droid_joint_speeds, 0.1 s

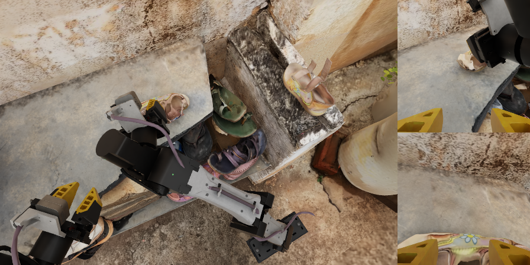R joints 40 124 153 -62 57 10, 467 -23 85, 89 -34 -31, -25 -92 31, 36. L joints 14 75 98 -46 57 18, 331 167 129, 69 -69 -21, -70 -71 1, 35. Camera 147 -12 650, 32 -16 -93, -48 -87 -2

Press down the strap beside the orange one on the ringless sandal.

[-0.01, 0.04, 0.05, -0.20, -0.02, 0.17, 0.69, 0.00, 0.00, 0.00, 0.00, 0.00, 0.00, 0.64]
